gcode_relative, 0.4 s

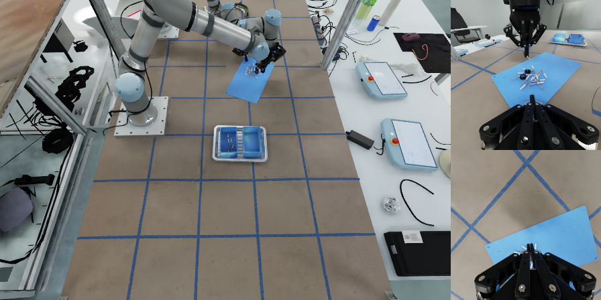R 636 -99 59, 0 0 -100, -71 -71 0, 5. L 554 42 16, 36 -75 -56, -90 -43 0, 0. Camera 419 -1112 993, 0 48 -88, 100 -1 0

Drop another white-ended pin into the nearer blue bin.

T1 G91 G1 X-10.5 Y-126.8 Z11.6 A0.0 B0.0 C-11.2 S0.4
